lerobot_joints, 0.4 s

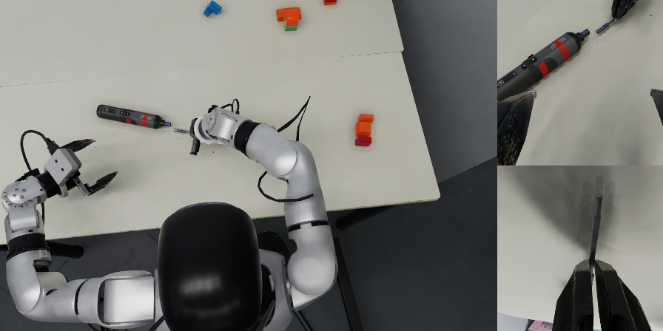R joints -96 -15 106 39 -99 -29 -20, 354 55 20, 27 41 -87, -95 27 -17, 2. L joints -11 66 -2 22 -40 -8 -68, 286 248 91, 53 -73 -44, -84 -53 -14, 81. Camera 21 -33 880, 27 -4 -96, -9 -100 1
{"right_j1.pos": -95.8, "right_j2.pos": -15.3, "right_j3.pos": 106.0, "right_j4.pos": 39.5, "right_j5.pos": -99.4, "right_j6.pos": -28.8, "right_j7.pos": -20.2, "right_grip.pos": 3, "left_j1.pos": -11.2, "left_j2.pos": 66.4, "left_j3.pos": -2.0, "left_j4.pos": 21.6, "left_j5.pos": -39.9, "left_j6.pos": -8.5, "left_j7.pos": -68.0, "left_grip.pos": 99}

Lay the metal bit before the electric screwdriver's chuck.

{"right_j1.pos": -96.5, "right_j2.pos": -12.8, "right_j3.pos": 113.7, "right_j4.pos": 42.7, "right_j5.pos": -94.1, "right_j6.pos": -23.6, "right_j7.pos": -19.8, "right_grip.pos": 0, "left_j1.pos": -11.2, "left_j2.pos": 66.4, "left_j3.pos": -2.0, "left_j4.pos": 21.6, "left_j5.pos": -39.9, "left_j6.pos": -8.5, "left_j7.pos": -68.0, "left_grip.pos": 100}
